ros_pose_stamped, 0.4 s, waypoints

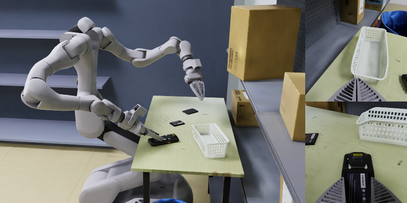R 397 -167 33, 71 40 -58, 49 -87 1, 44. L 616 33 185, 33 -66 -67, -89 -45 1, 0. Camera 537 -1764 813, -10 93 -34, 99 11 0
right_pose: {position: {x: 0.3968, y: -0.1674, z: 0.0334}, orientation: {x: -0.860, y: -0.228, z: -0.442, w: 0.114}}
right_gripper: {position: 0.0444}
left_pose: {position: {x: 0.6157, y: 0.0331, z: 0.1851}, orientation: {x: 0.779, y: -0.479, z: 0.342, w: 0.215}}
left_gripper: {position: 0.0000}

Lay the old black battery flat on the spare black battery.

right_pose: {position: {x: 0.3946, y: -0.1669, z: 0.0467}, orientation: {x: -0.862, y: -0.226, z: -0.438, w: 0.115}}
right_gripper: {position: 0.0405}
